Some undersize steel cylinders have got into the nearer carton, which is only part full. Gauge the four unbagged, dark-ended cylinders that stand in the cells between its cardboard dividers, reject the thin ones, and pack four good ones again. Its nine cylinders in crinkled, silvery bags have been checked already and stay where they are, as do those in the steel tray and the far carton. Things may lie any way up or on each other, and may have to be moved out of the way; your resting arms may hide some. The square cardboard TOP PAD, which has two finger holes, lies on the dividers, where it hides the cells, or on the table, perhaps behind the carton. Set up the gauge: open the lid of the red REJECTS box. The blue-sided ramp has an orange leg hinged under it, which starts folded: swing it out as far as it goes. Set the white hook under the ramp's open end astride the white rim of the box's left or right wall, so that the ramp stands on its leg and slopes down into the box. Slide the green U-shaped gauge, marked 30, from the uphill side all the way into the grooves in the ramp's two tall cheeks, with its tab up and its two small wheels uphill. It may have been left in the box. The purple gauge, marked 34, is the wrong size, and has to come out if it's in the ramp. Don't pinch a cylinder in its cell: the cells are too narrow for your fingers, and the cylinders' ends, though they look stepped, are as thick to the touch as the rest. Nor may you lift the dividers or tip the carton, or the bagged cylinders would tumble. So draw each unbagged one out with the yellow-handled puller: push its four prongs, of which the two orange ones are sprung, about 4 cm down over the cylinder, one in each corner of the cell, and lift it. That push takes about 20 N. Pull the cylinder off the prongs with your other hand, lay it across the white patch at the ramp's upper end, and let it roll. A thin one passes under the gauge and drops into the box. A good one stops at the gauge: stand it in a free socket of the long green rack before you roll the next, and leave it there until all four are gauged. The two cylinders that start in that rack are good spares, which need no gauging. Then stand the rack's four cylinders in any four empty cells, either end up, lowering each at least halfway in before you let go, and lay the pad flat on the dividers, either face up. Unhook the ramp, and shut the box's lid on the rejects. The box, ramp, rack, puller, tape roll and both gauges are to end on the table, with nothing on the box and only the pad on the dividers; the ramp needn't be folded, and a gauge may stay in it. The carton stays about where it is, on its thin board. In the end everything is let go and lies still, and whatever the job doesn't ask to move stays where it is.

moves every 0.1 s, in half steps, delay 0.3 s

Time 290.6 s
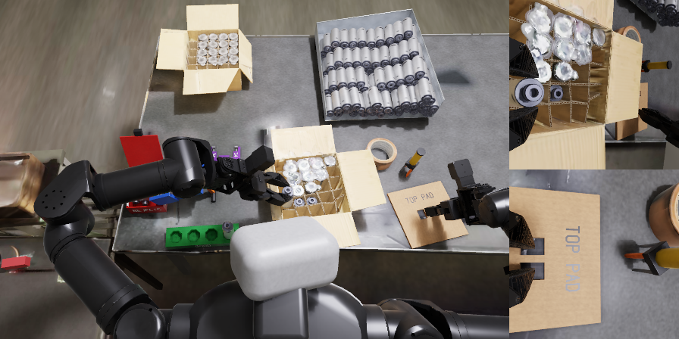C563 R631782357492594533597500525022e634683265 L517747356575565511518495402032e395685316

hold
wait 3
L499514499504500502490
L497532494507500502490
L495552488504500502490
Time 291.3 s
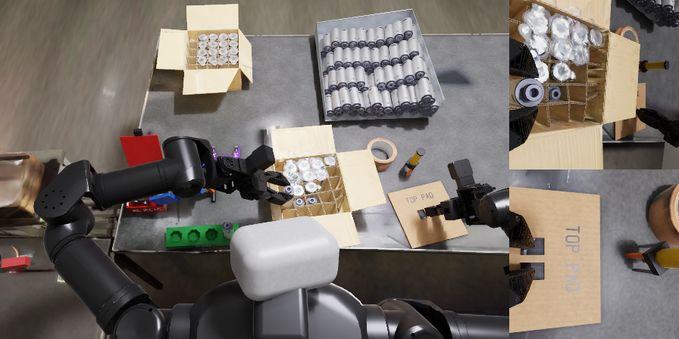C563 R631782357492594533597500525022e634683265 L517746356575565511518496402032e395686316

L493562490
L495556494
L497550497
L500528497500500503514
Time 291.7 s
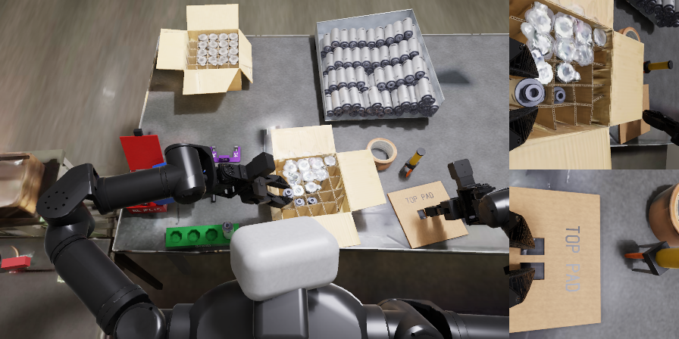C563 R631782357492594533597500525022e634683265 L517752356575564514518500402032e394688315

L500512494500502503510
L500504497500502500508
L496510496
L493514495
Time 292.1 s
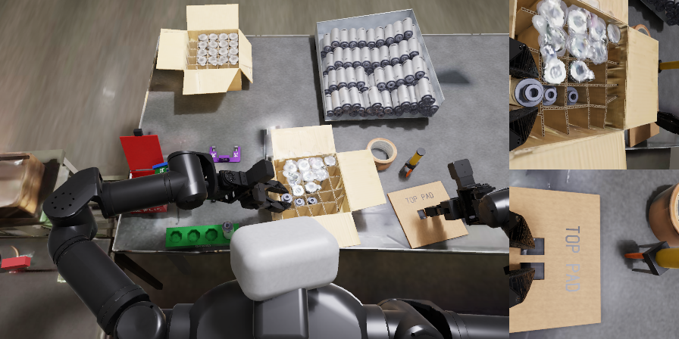C563 R631782357492594533597500525022e634683265 L517759356575565514518500402036e395691315

L493514495
L493514495
L492492494
L490470495
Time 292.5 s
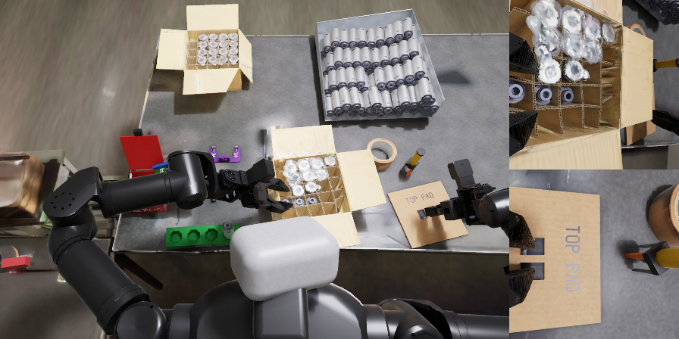C563 R631782357492594533597500525022e634683265 L518758356576564514517501401041e395691315

L471466491500496503509
L448478482500494503509
L410496466500492503507
L383502457499490501500
L368510452499486501500
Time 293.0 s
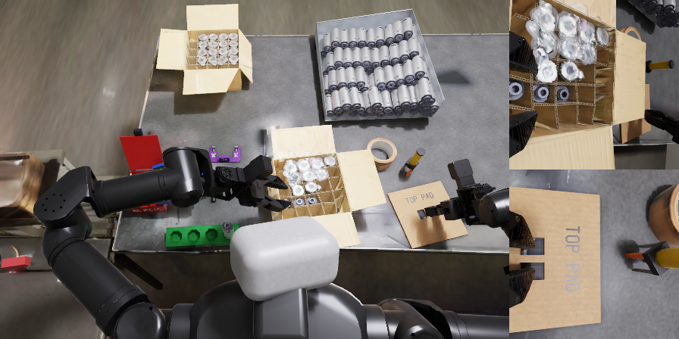C563 R631782357492594533597500525022e634683265 L513751354575564515519501402047e389687309

L368512452499486501500
L388518453496488501500
L408522462496490501500
L414550462496490501500
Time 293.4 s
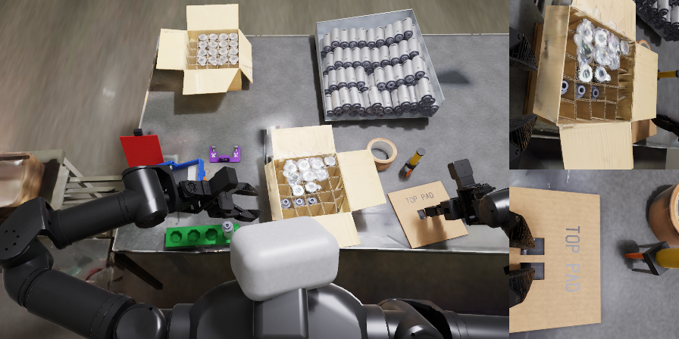C563 R631782357492594533597500525022e634683265 L492749347575563521525502403049e376685291

L408576462497490503500
L424576461494492503500
L443562470493492501500
L470538482494496500500
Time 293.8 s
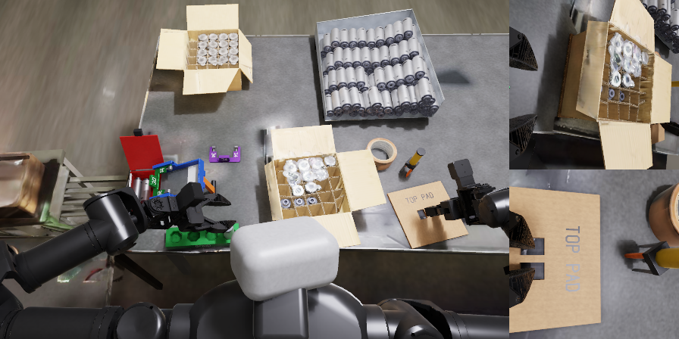C563 R631782357492594533597500525022e634683265 L474754341573563526531503405049e369684269

L486522488496498501500
L496512493
L496512493
L495512491
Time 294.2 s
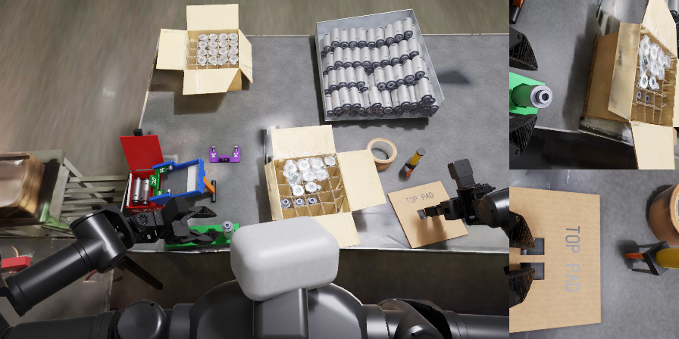C563 R631782357492594533597500525022e634683265 L465762337573563527534502406049e369684260

L496510493
L496510493
L496510493
L496510493
L496510493
L498508491
L497506494
L499504499
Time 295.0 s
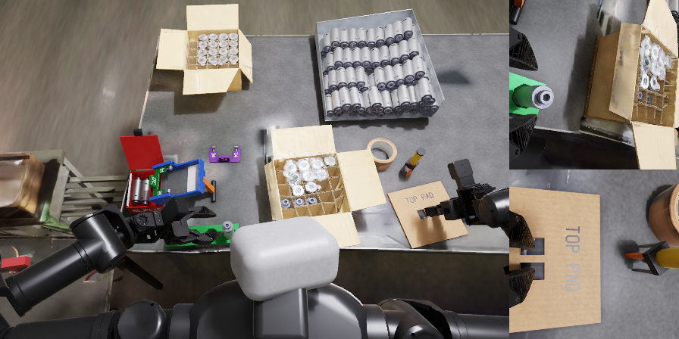C563 R631782357492594533597500525022e634683265 L465763337573563528534502406049e369684260

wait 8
L517514504
L534528507
L542534505
L542532505
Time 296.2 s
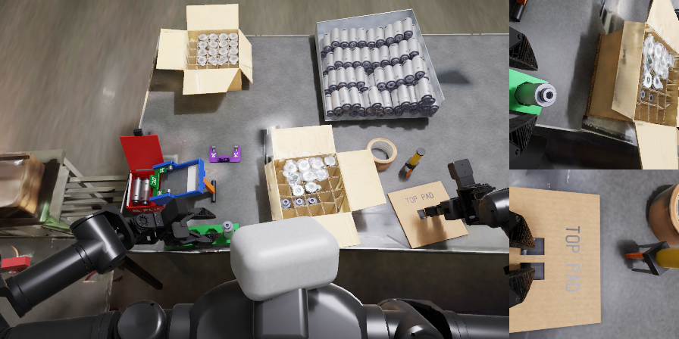C563 R631782357492594533597500525022e634683265 L465764337572564527535501406049e369684261

L525518501497500500460
L509504498499500499460
L500500500500500500460
L500498500500500500468
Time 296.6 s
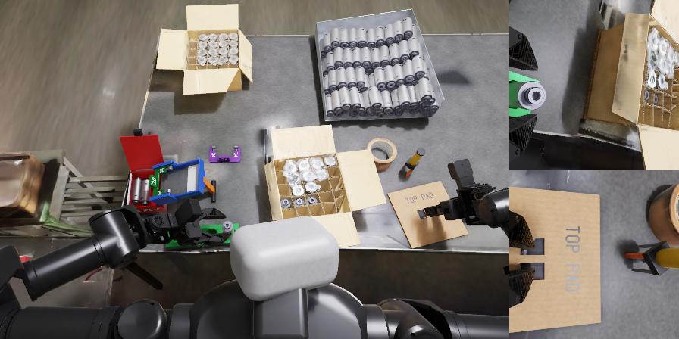C563 R631782357492594533597500525022e634683265 L472770338572564527535501406045e370687270

L500498500500500500468
L500498500500500500468
L501482501
L506466503
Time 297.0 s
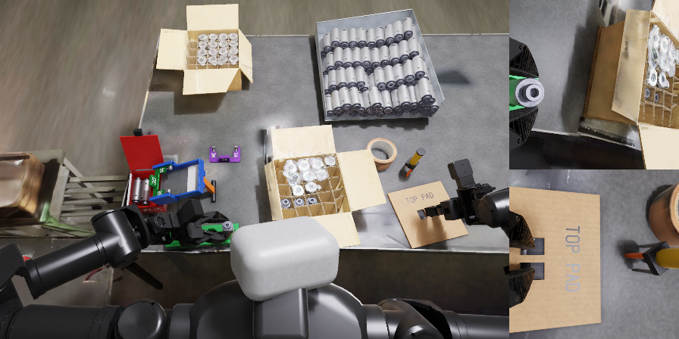C563 R631782357492594533597500525022e634683265 L473771338572564527535501406032e370687270

L507438505
L504418504
L512392513504502496490
L519372521503504497490
L528356528506508497490
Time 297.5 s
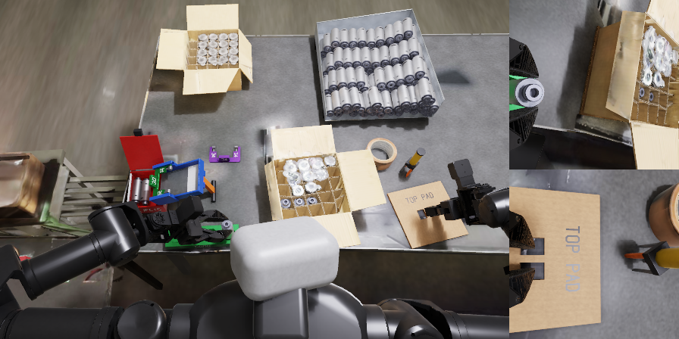C563 R631782357492594533597500525022e634683265 L472764337571565526535499406032e369685269

L531354531506508497490
L539370534504510496490
L546386542504510496490
L554430545502512496490
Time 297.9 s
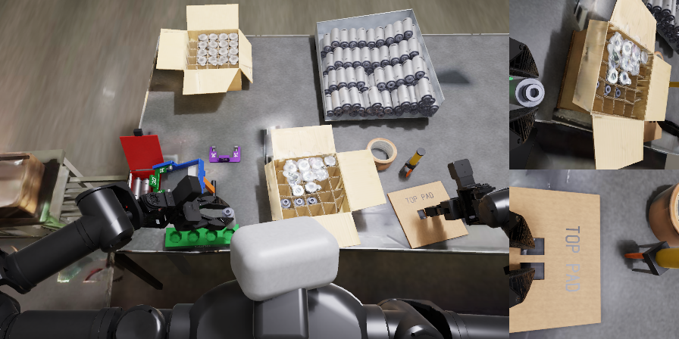C563 R631782357492594533597500525022e634683265 L476742339573565522532496405032e370682270

L561464547500514497490
L582486558494518497490
L603490569493524495490
L603494572493522495490
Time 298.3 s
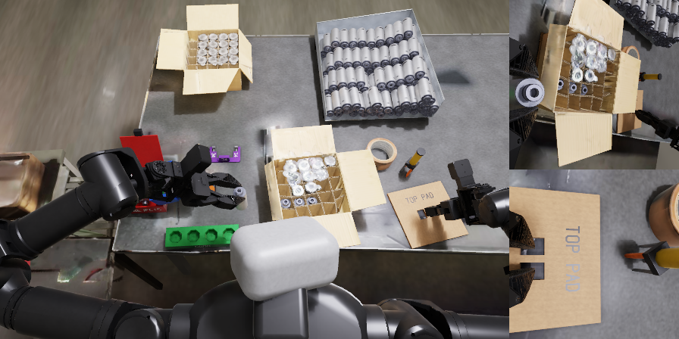C563 R631782357492594533597500525022e634683265 L485725347575564516525495403032e374677286

L595500563492520497490
L580526552493516495490
L567552544494514497490
L544558528493510498490
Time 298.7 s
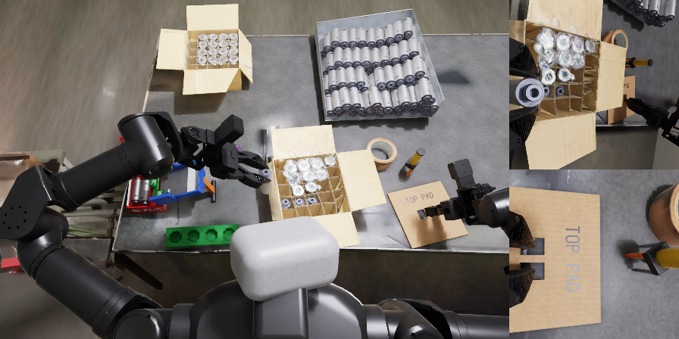C563 R631782357492594533597500525022e634683265 L503725359577564501510489401032e388676309

L533544519497506497490
L517518509
L507500502
L506488500
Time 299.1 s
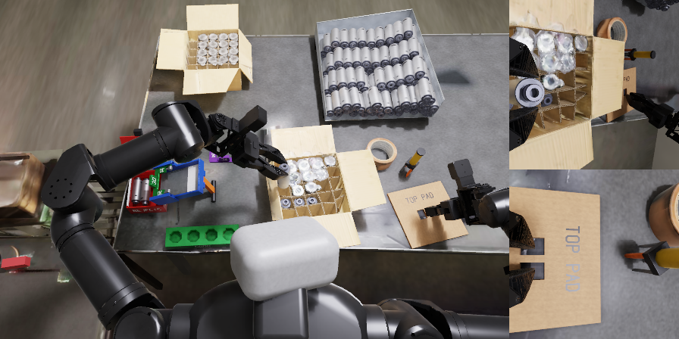C563 R631782357492594533597500525022e634683265 L514735367577563491501485401032e401679321

L507486502
L507488502
L506488500
L504486502
L504486502
L504488502
L504488502
L504488502
L504488502
L504488502
L504490502
L501492501
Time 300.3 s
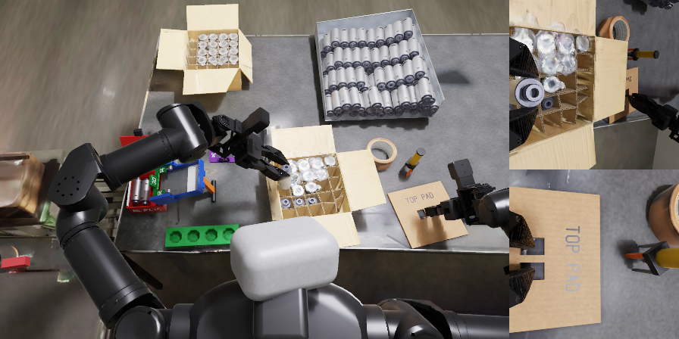C563 R631782357492594533597500525022e634683265 L515738368577563491500485401032e403681322

L501494501
L501494501
L501494501
L501494501
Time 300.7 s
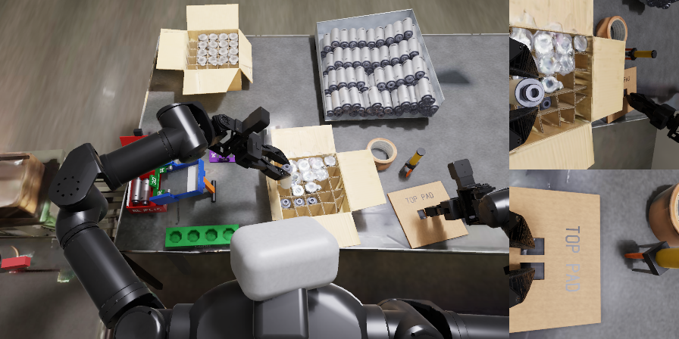C563 R631782357492594533597500525022e634683265 L516737368578562491500485401032e403681322

L501494499
L501496499
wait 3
L501510499
L502522496
L496534493
L490538492
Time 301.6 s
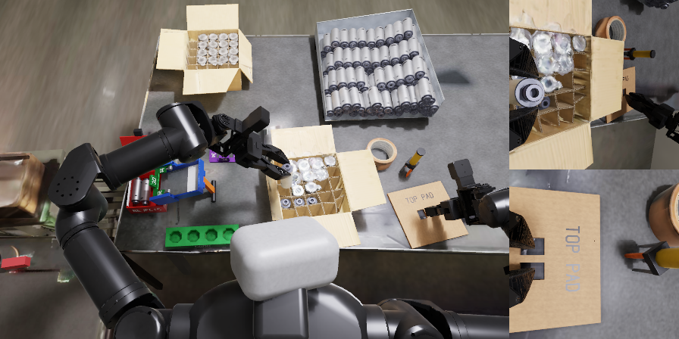C563 R631782357492594533597500525022e634683265 L516737368578562491500485401032e402681322

L492534497
L496530498
L499522501
L498514504
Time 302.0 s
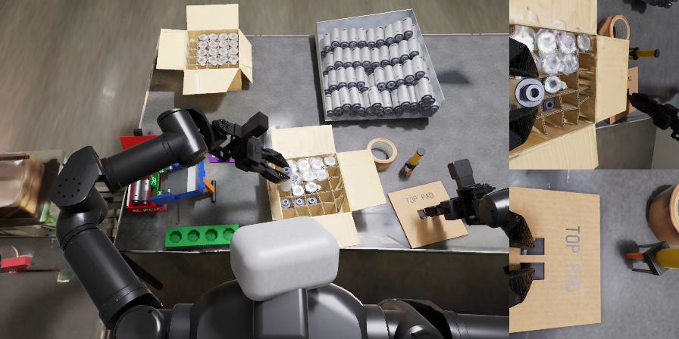C563 R631782357492594533597500525022e634683265 L516742367578562491500486401032e402683322

L498510504
L500508503
L502512496504500502490
L503512489513500502490
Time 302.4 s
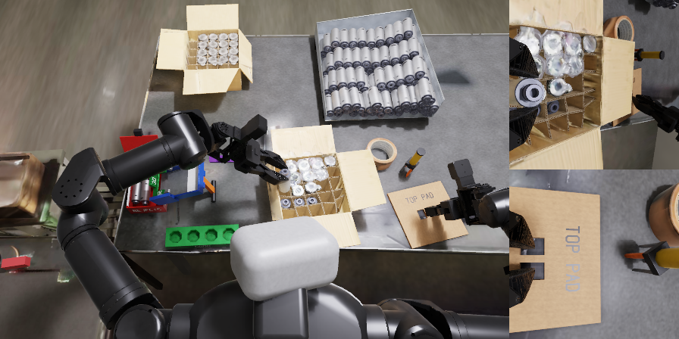C563 R631782357492594533597500525022e634683265 L515744368578562491500486401032e402685321

L501512486515500502490
L499512484513500502490
L499510490507502502490
L499508493
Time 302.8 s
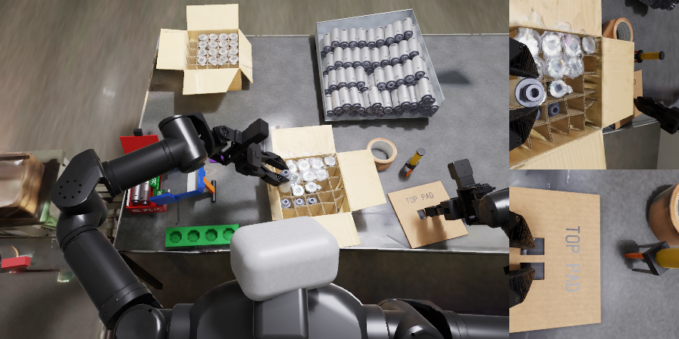C563 R631782357492594533597500525022e634683265 L516746368578563495501491400032e401685321

L499504499
L499504499
L499504499
L499504499
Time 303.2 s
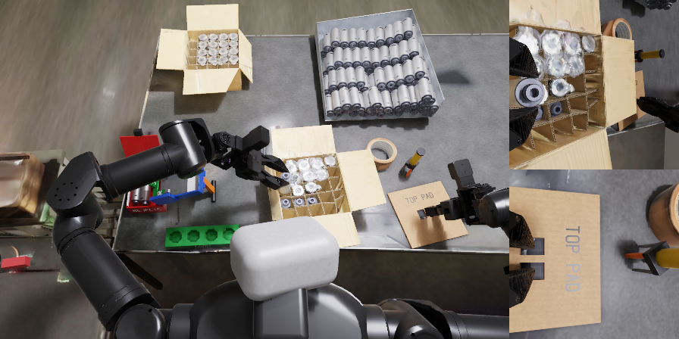C563 R631782357492594533597500525022e634683265 L515747366577563498500496400032e399685320

L499504499
L499504499
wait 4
R499514501 L502516496504500502490
R500530503 L502532493508500500490
R502538496 L500546492
R502536493 L499554496
R500528494 L500548500
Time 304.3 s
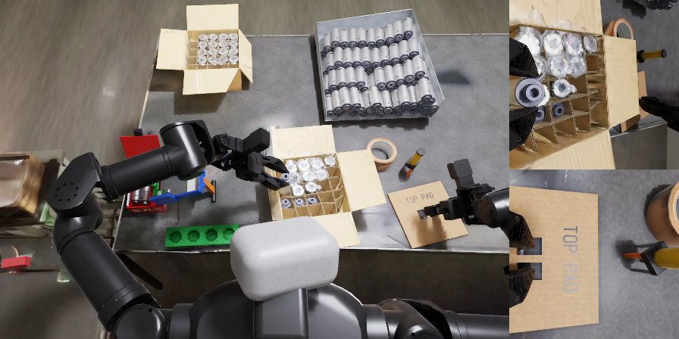C563 R630784358492594534597500525022e634683265 L516749366577564499500499400032e399686319

R502524496 L501542499
R502514496499502501478 L503522500501500501514
R502508496499502501478 L500508500501498501510
R501502499500500500486 L503498500500500500508
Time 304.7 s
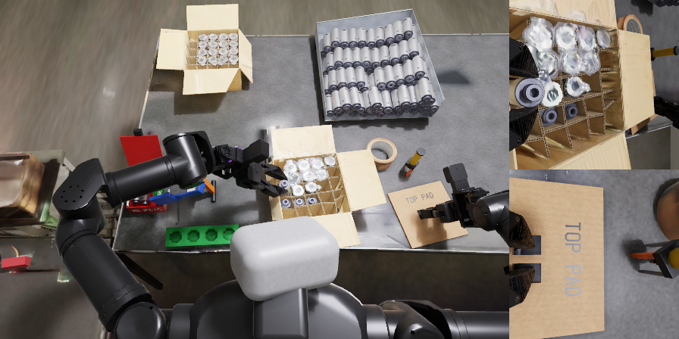C563 R630790358492594534597500525022e633683267 L515758365577564500500500400032e399690319

R500502497499500499491 L499504499
R500502497499500499491 L496506501
R500502497500500500491 L497506500
L497506500
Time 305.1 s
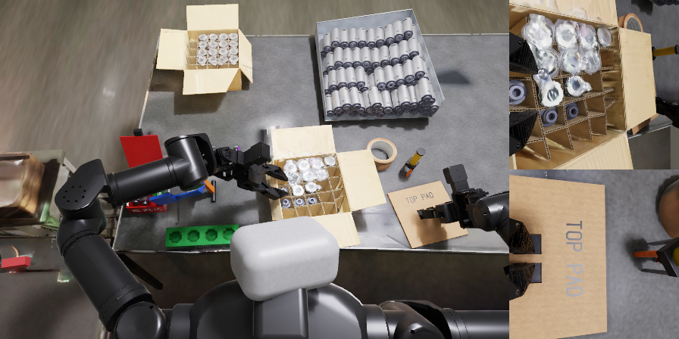C563 R631791358492594533597500524010e633683268 L516759365577563500500500400041e399691319

L497506500
L497506500
L499506499
L500504500
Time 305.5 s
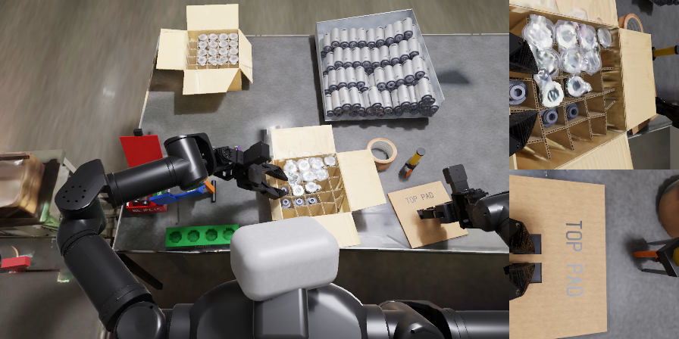C563 R631791358492594534597500524010e633683268 L516759365577563500500500400041e399691319

L500478500
L497454500
R500486497 L484440501503500500491
R500468497 L469446501503498503491
R498448507 L435464500500498506493
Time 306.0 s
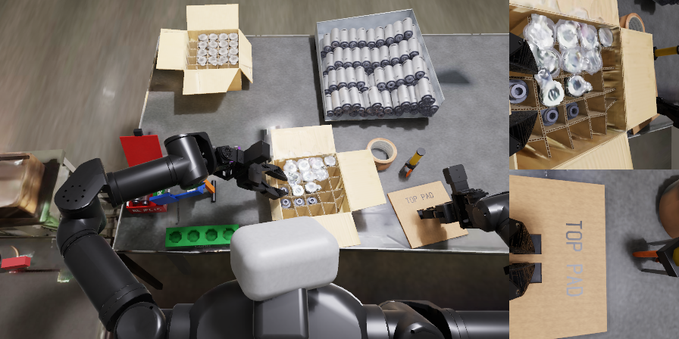C563 R631791358492594534597500524010e633683267 L516757365577564500500499400041e399690319

R496436517 L409478498501498507500
R498428515 L384494503501496510500
R499422514 L376500497499496511500
R499410517 L368502498501494513500
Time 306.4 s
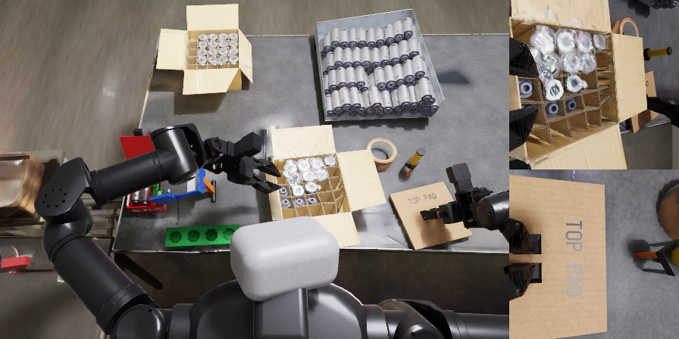C563 R631785355492595532597500524010e634683265 L507748364575566500500500400033e393684314

R498404515 L369502495501496513500
R499396517 L370500496499496511500
R498392515 L373500497501496510500
R496398517 L371502498501494510500
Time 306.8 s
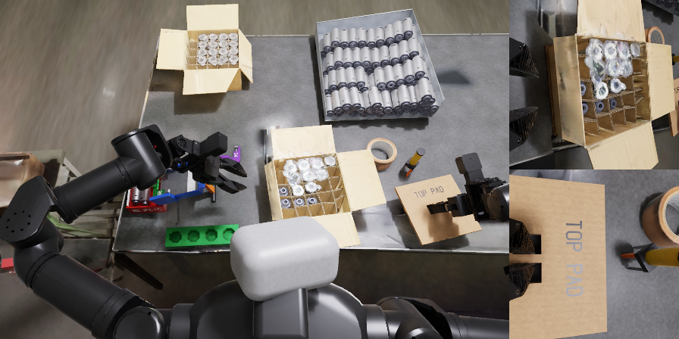C563 R631770355492595531597501524010e634683263 L481747364570572501502500400033e382681302

R494406517 L370502496499494511500
R474438516 L374508498499494511500
R454462518 L378516500500494508500
R429486514501502499491 L408536497500496506500
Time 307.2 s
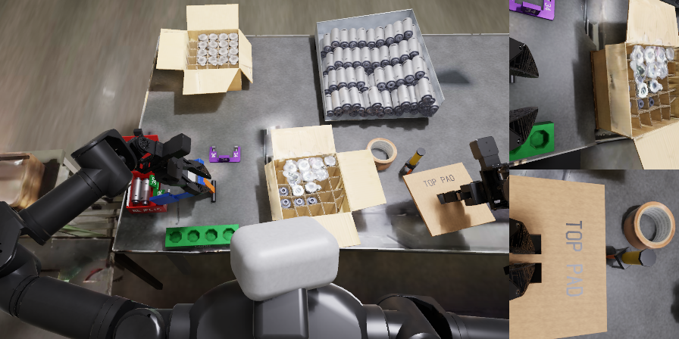C563 R630752356492595532597501524010e634681263 L455748362563577502503501400033e374681288

R409496515 L436554498500496506500
R399500513500502500491 L464558493
R397504512499504501491 L475554496
R396506511 L486534496
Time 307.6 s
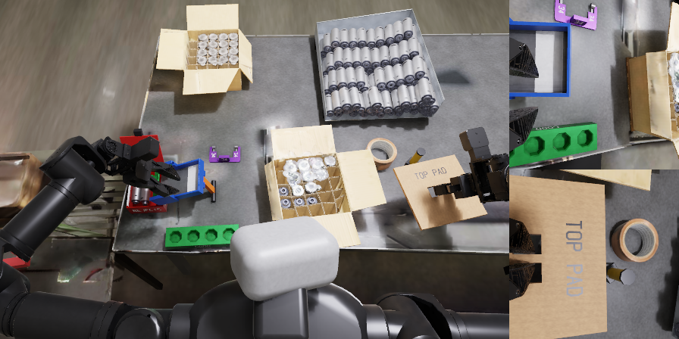C563 R619746358493594533597500522010e633678267 L434752362559581505505502400033e371682280

R396506511499502499491 L494514497
R395506509
R393506508500500500491
R395508509500502500491
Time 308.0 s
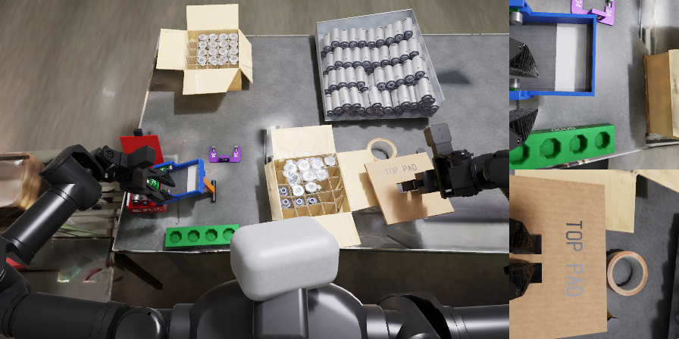C563 R597746362493594534598500519010e632674274 L430760362558581504506501400033e371683279

R396508508
R395510506499500499491
R393510508499502499491
R393510508
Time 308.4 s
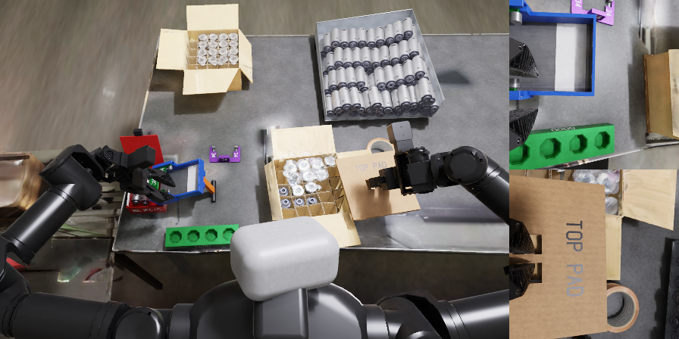C563 R576747364494594534599500516010e629669283 L430760362558581504506501400033e371683279

R395508506499500499491
R395506509500502500491
R395506509e440490574
R418506504499500499491e449498557
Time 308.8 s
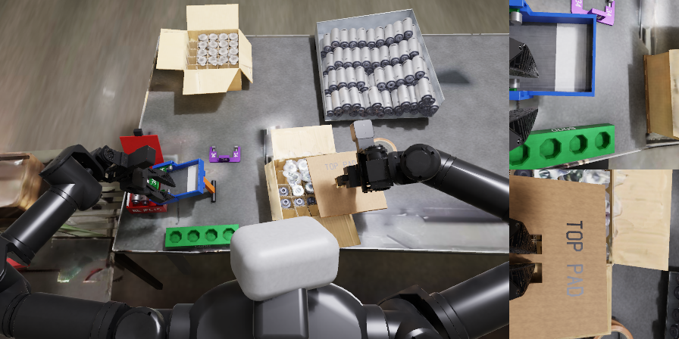C563 R552749367495594534599500514010e619662299 L430760362558581504506501400033e371683279

R437504505
R469500507
R490498504
hold
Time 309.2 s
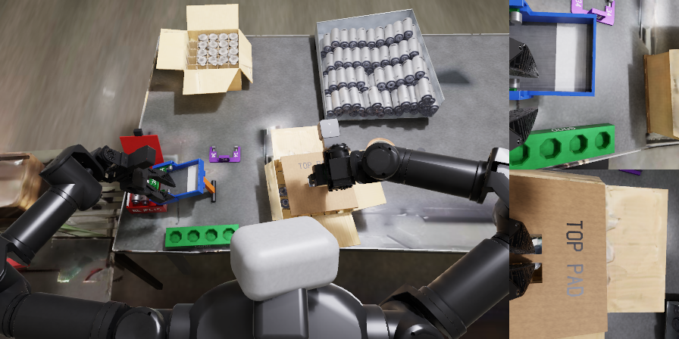C563 R536751368496594533599500513010e611660310 L430760362558581504506501400033e371683279

R499496501
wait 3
R499512501 L511516501
R499524501 L523532498500502500500
R500534497499502499491 L529540493
R500532497 L527538494
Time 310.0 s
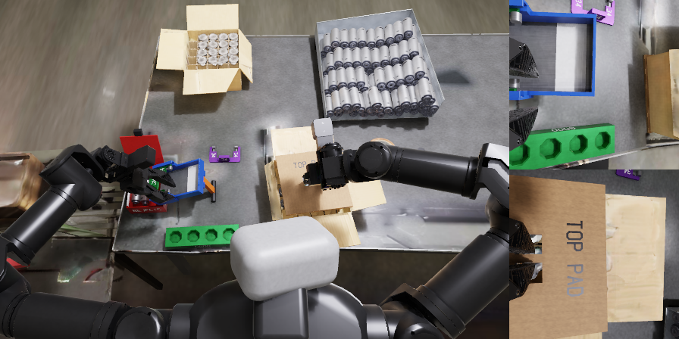C563 R533751369496594534599500513010e608660312 L430760362558581505506501400033e371683280

R500532497 L514522495497502500467
R499532499 L506506495497502500467
R500530497 L500500500500500500478
R500528497 L500500500500500500495
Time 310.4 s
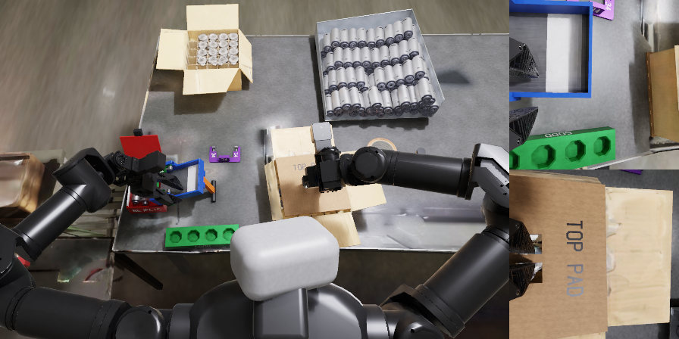C563 R533756369497594534599499512010e607663313 L435767362558582504505501400028e372684282

R499516499 L500500500500500500495
R499508499 L500500500500500500495
L500484500
L500468500
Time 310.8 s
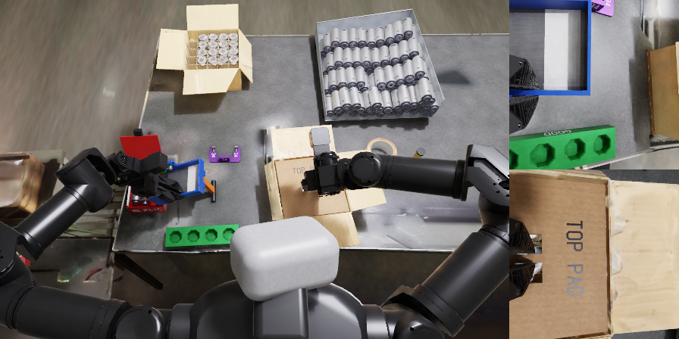C563 R533761369497594534599499512010e607665314 L435768361558582503505501400006e373684283

L501454501
L503450506
L519468507503500489495
L535490503504500480495
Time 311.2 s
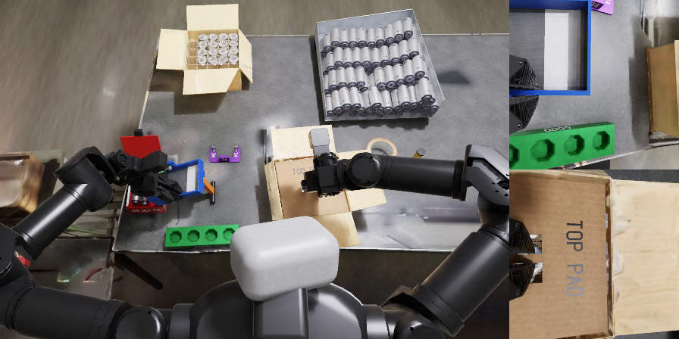C563 R533762369497594533599499512010e607665315 L435765360557582502504499400006e372684283

L551514497501500472495
L565526495502500466495
L551536494501500475495
L531538496499500484495
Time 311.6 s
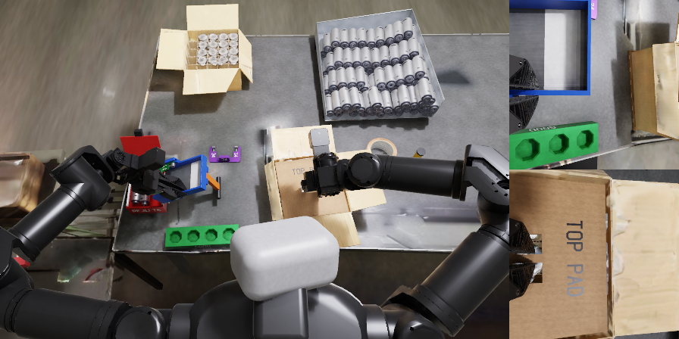C563 R533762369497594533599499512010e607665315 L441761361565576503505501400006e372684282

L516532499500500492495
L507528502
L503522503500500500495
L504516504
